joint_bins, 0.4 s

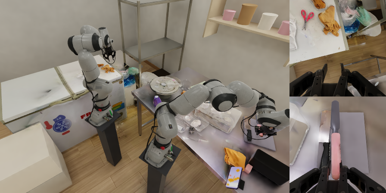R joints -48 41 -8 -87 30 132 -84, 481 -875 86, 31 6 -95, 20 -98 0, 26. L joints 15 -11 21 -132 1 131 -25, 437 606 276, 18 6 -98, 85 -52 13, 42. Camera -587 -560 1066, 62 43 -66, 58 -82 0

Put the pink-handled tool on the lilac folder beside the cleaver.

127 138 131 131 129 135 126 1 141 140 156 127 125 156 184 121
